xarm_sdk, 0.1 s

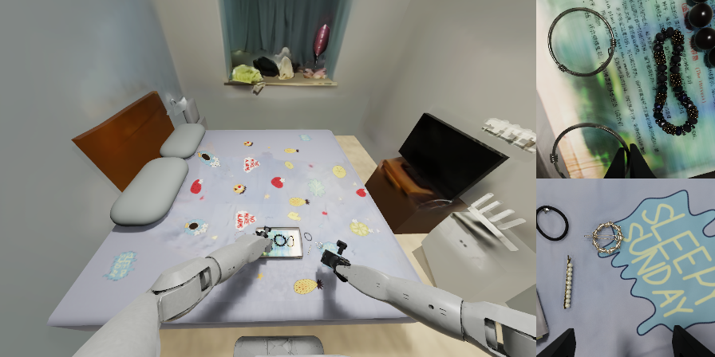R 483 -271 125, 57 -6 -82, -40 -89 -21, 59. L 568 83 50, 23 -5 -97, -30 -96 -2, 4. Base. Camera 155 62 1042, 71 0 -70, 0 -100 0
right.set_servo_cartesian([483.1, -271.4, 124.6, -165.3, -32.3, -32.2])
right.set_gripper_position(557)
left.set_servo_cartesian([568.0, 83.0, 49.8, -179.0, -13.6, -17.4])
left.set_gripper_position(33)
base.move(0.0, 0.0, 0.0)

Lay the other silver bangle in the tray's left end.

right.set_gripper_position(569)
left.set_servo_cartesian([566.2, 83.1, 42.9, -178.8, -13.7, -17.7])
left.set_gripper_position(0)
